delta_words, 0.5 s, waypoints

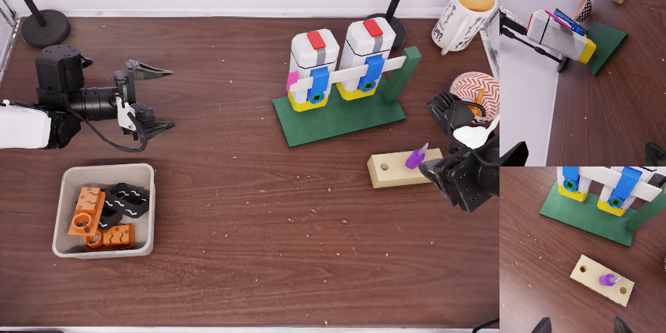R 278 515 257, -27 77 57, 81 -14 57, 50. L -152 621 431, 93 26 26, -5 79 -61, 93. Camera 723, 0 90 43, 100 0 0

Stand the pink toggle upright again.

done
